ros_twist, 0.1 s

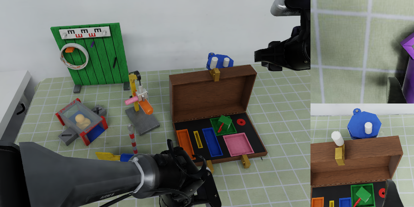R 394 -208 285, 69 8 -72, 6 -100 -5, 38. L 172 22 20, -1 6 -100, -99 -10 1, 37. Camera 18 34 588, 66 3 -75, -1 -100 -5

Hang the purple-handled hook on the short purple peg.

right_twist: {linear: {x: 0.000, y: 0.000, z: 0.000}, angular: {x: 0.00, y: 0.00, z: 0.00}}
right_gripper: {position: 0.038}
left_twist: {linear: {x: 0.000, y: 0.000, z: 0.000}, angular: {x: 0.00, y: 0.00, z: 0.00}}
left_gripper: {position: 0.036}
